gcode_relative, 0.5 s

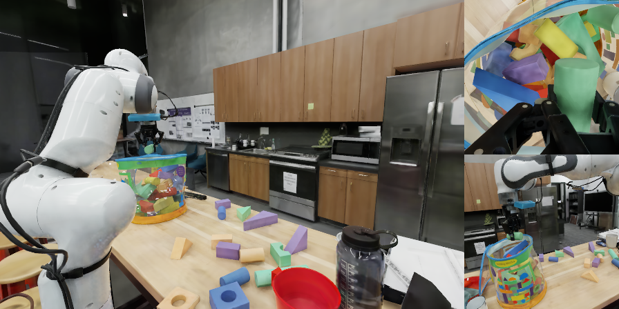R 548 433 322, 0 0 -100, -58 82 0, 37. Camera -178 -470 452, 85 51 -15, 51 -86 -3

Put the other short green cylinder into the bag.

G91 G1 X0.0 Y0.1 Z0.4 A0.0 B0.0 C0.0 S0.1
